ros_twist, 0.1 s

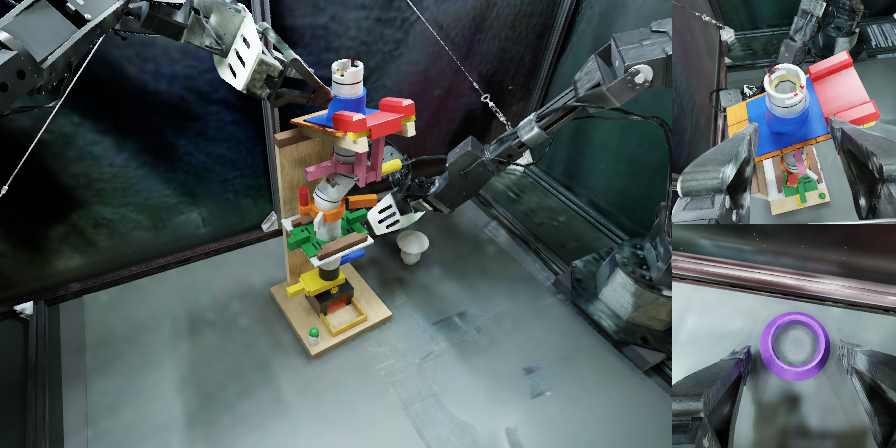R 367 -179 17, 69 14 -71, 21 -98 2, 67. L 230 2 400, -5 -86 -50, -100 6 0, 57. Camera -225 189 633, 67 -32 -67, -42 -91 1

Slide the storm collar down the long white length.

right_twist: {linear: {x: 0.000, y: 0.003, z: -0.006}, angular: {x: 0.00, y: 0.00, z: 0.00}}
right_gripper: {position: 0.068}
left_twist: {linear: {x: 0.000, y: 0.000, z: 0.000}, angular: {x: 0.00, y: 0.00, z: 0.00}}
left_gripper: {position: 0.058}
